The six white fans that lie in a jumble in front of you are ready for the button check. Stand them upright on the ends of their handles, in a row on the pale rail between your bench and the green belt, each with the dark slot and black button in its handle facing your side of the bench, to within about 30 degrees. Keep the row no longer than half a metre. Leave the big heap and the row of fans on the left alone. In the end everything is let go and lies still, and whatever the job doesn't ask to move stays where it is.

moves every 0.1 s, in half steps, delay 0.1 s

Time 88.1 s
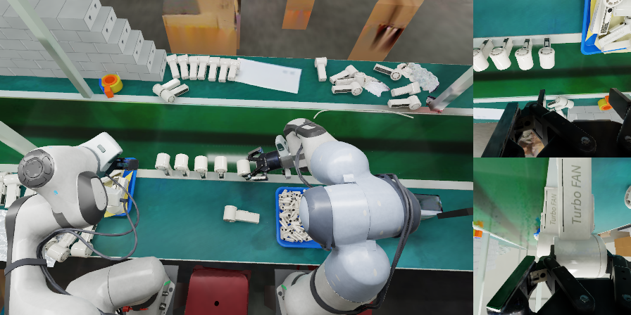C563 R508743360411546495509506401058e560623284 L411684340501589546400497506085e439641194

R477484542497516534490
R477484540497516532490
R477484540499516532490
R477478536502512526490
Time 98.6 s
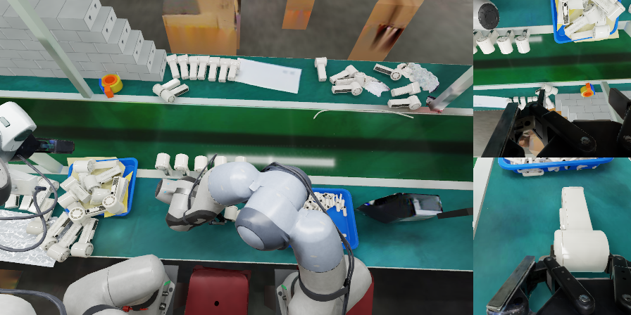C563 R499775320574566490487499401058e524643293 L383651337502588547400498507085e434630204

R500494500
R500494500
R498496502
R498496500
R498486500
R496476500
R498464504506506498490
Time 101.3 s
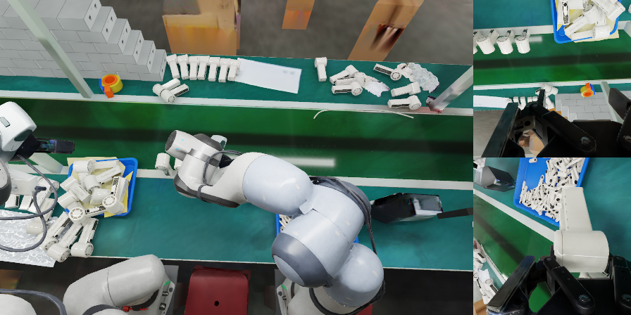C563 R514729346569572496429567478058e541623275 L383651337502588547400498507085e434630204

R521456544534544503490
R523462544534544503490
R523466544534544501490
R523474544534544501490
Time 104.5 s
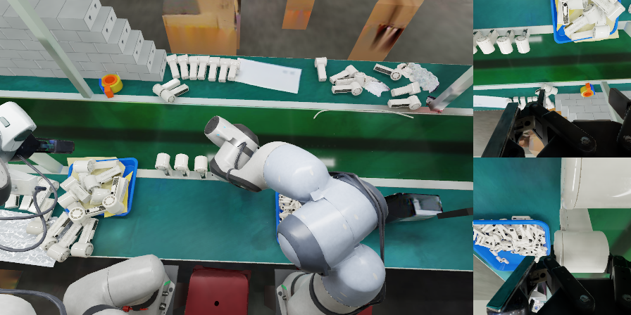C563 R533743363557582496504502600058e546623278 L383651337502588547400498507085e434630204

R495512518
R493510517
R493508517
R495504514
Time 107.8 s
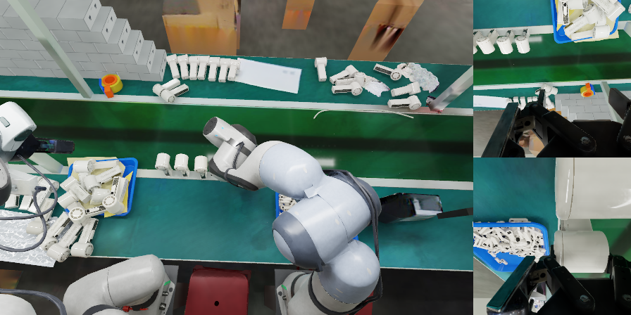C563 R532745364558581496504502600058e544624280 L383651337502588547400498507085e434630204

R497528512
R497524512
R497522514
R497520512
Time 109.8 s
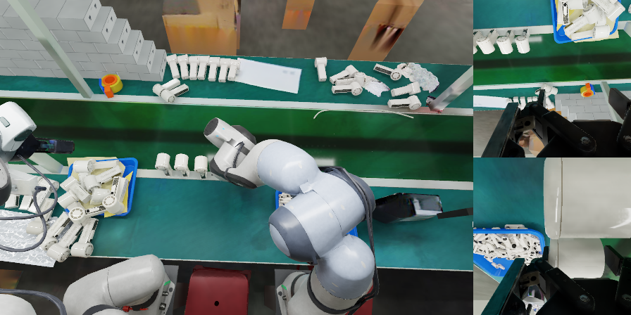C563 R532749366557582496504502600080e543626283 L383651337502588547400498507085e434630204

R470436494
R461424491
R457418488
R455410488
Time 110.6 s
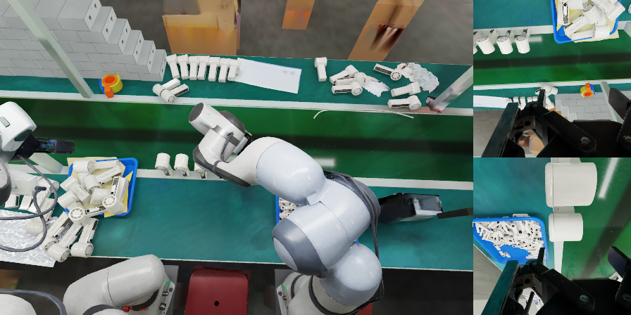C563 R522727368558582497505499600085e544623278 L383651337502588547400498507085e434630204

R475430492494498502500
R483456491494498502500
R491476489494500502500
R495490488494500502500
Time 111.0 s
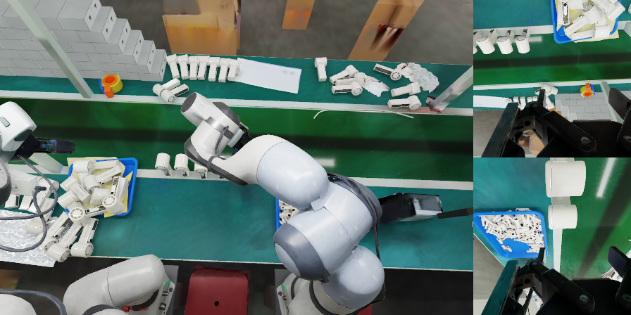C563 R518718368558582498505499600085e544622276 L383651337502588547400498507085e434630204

R497496488492500501500
R497498488492500501500
R497498488494500502500
R496496494
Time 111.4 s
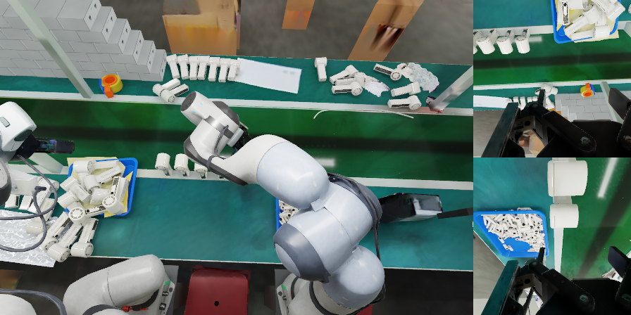C563 R518717367558582497505501600085e544622276 L383651337502588547400498507085e434630204

R498498496
hold
hold
hold
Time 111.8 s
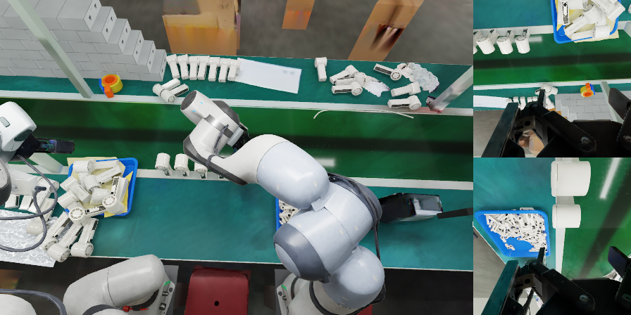C563 R518717367557582496505502600085e544622276 L383651337502588547400498507085e434630204

hold
hold
hold
hold
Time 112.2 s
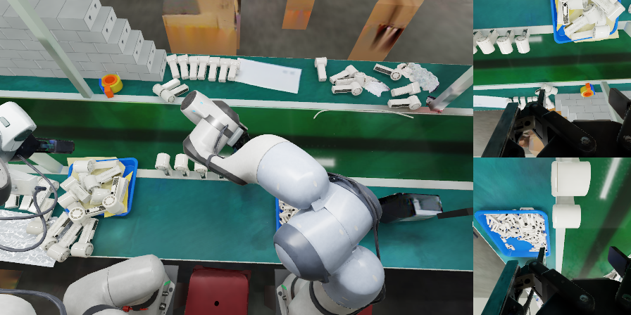C563 R518717367557582496505502600085e544622276 L383651337502588547400498507085e434630204

hold
hold
hold
hold
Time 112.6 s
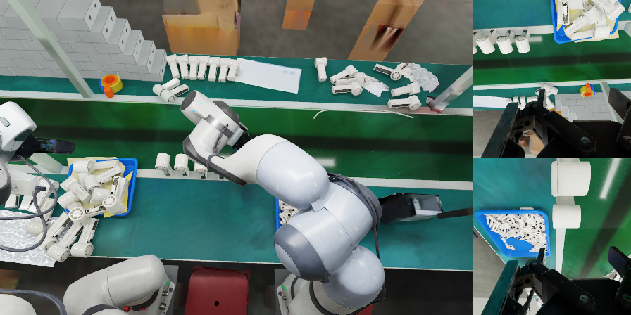C563 R518717367557582496505502600085e544622276 L383651337502588547400498507085e434630204

hold
hold
hold
hold
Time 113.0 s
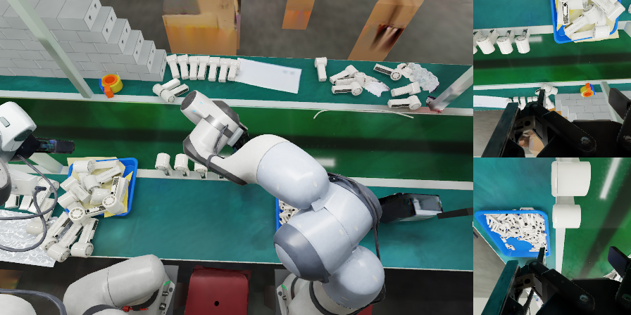C563 R518717367557582496505502600085e544622276 L383651337502588547400498507085e434630204

done
